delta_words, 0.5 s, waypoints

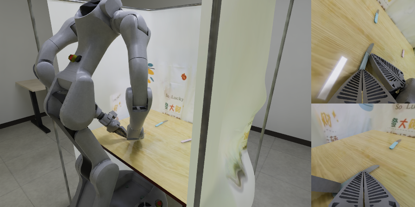R -131 683 1200, -3 53 85, 100 1 4, 0. L -197 679 1170, 66 73 18, 74 -59 -32, 0. Camera 702, 0 34 94, 100 0 0

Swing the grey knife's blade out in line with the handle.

R left 5 up 10 away 3 tipaway 0 L left 4 down 4 near 3 tipleft 1
